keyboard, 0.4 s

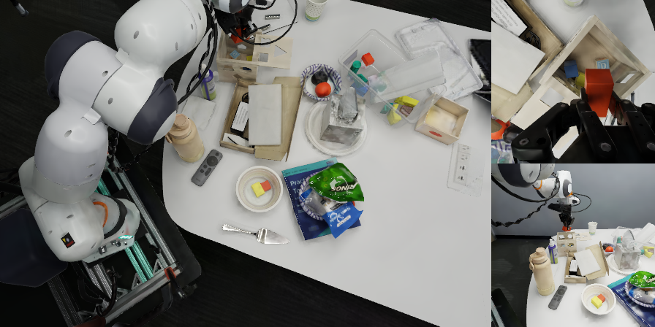R -8 864 686, 0 100 3, -55 -3 84, 29. Camera 1076, 0 96 28, 100 0 0

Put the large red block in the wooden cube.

> a1 w12 x29
